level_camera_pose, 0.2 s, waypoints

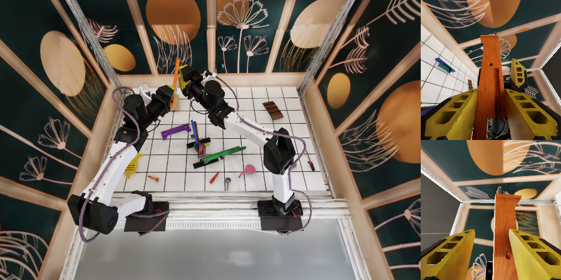R -124 537 621, -67 -21 72, -18 98 12, 52. L -155 560 541, 52 8 85, 25 -97 -6, 38. Camera 951, -1 86 51, 100 1 0
R469634405433479572482598512052 L461640385552508585525403494038

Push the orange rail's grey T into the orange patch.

R468634407432475570479597513053 L460635384550503586524404489000
